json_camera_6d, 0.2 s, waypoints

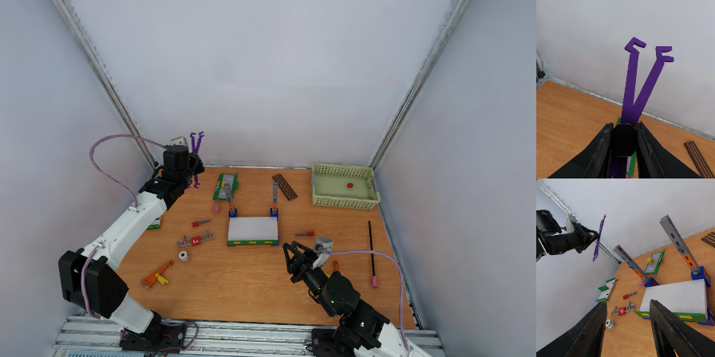R 65 196 642, -54 -61 58, 66 12 74, 37. L -276 -75 807, -9 -46 88, 95 -30 -7, 21. Camera 895, 0 -63 -77
{"right": {"position": [0.065, 0.196, 0.642], "rotation": [0.519, -0.787, -0.335, 0.662, 0.121, 0.740], "gripper": 0.037}, "left": {"position": [-0.276, -0.075, 0.807], "rotation": [-0.299, -0.833, -0.465, 0.950, -0.305, -0.066], "gripper": 0.021}}

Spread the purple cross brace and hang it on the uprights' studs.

{"right": {"position": [0.065, 0.200, 0.648], "rotation": [0.522, -0.787, -0.329, 0.663, 0.132, 0.737], "gripper": 0.038}, "left": {"position": [-0.216, -0.088, 0.721], "rotation": [-0.286, -0.710, -0.643, 0.954, -0.148, -0.260], "gripper": 0.000}}
